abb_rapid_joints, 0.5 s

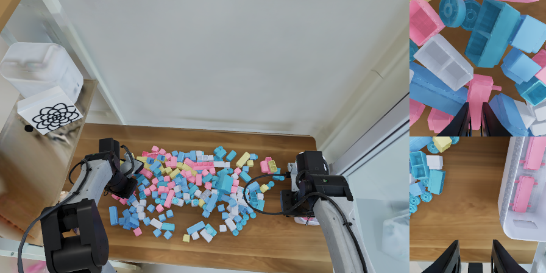R joints -1 82 67 -70 0 -1, 254 -233 146, 8 0 -100, 0 -100 0, 29. L joints 11 110 71 -52 0 34, 327 294 33, -2 -1 -100, -39 -92 1, 12. Camera 66 5 924, 47 2 -88, 2 -100 -2
T_ROB_R: MoveAbsJ [-0.6,82.3,66.7,-70.3,0.0,-0.8], vmax, fine, tool0;
T_ROB_R: g_MoveTo 29.1;
T_ROB_L: MoveAbsJ [11.2,110.1,71.2,-52.4,0.0,33.9], vmax, fine, tool0;
T_ROB_L: g_MoveTo 12.4;

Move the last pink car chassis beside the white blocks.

T_ROB_R: g_MoveTo 29.8;
T_ROB_L: MoveAbsJ [12.0,107.1,68.0,-51.0,0.1,48.6], vmax, fine, tool0;
